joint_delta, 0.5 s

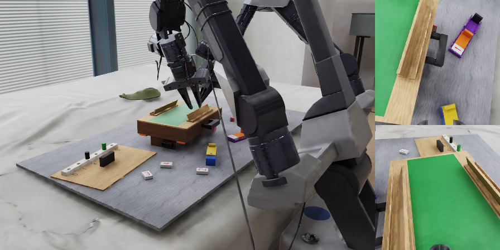R joints 28 114 -71 0 25 -54, 371 -51 127, 10 68 -72, 99 -15 0, 0. L joints -30 99 -69 33 -12 43, 275 127 171, -14 -40 -91, -92 -28 26, 21. Camera -256 941 436, 54 -78 -32, -82 -57 0

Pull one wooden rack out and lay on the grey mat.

R500503499499500500500 L495650228645424533499
